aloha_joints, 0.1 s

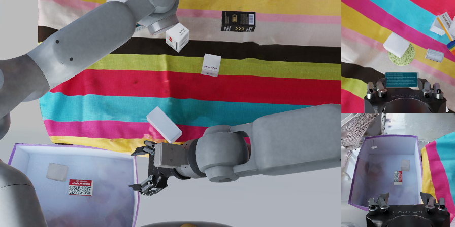R joints 16 61 -86 114 68 -28 7, 270 132 60, 3 60 -80, 100 -5 0, 69. L joints -18 -67 63 -72 -148 10 -74, 619 119 82, 28 13 -95, 41 -91 -1, 65. Camera 100 48 1222, 25 0 -97, 0 -100 0
[-0.306, -1.161, 1.097, -1.265, -2.582, 0.175, -1.295, 0.64, 0.278, 1.072, -1.505, 1.995, 1.187, -0.494, 0.129, 0.69]

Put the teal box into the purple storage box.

[-0.308, -1.067, 1.102, -1.431, -2.572, 0.157, -1.304, 0.23, 0.347, 1.014, -1.512, 1.989, 1.178, -0.478, 0.038, 0.70]
